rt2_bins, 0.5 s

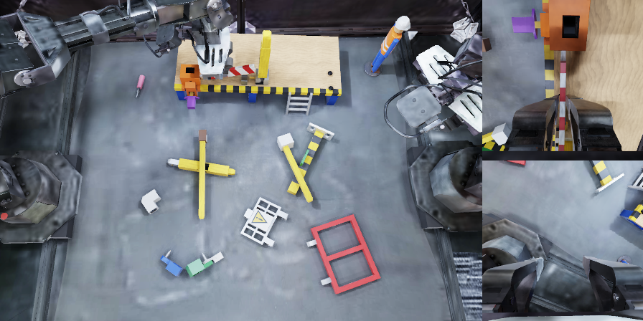R 93 -326 211, 1 1 -100, 88 47 1, 47. L 258 46 105, -2 -5 -100, 100 -4 -1, 5. Camera -177 20 787, 31 -1 -95, -3 -100 0

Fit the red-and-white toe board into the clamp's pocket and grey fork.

0 128 128 128 128 128 128 60 128 132 122 148 128 128 255
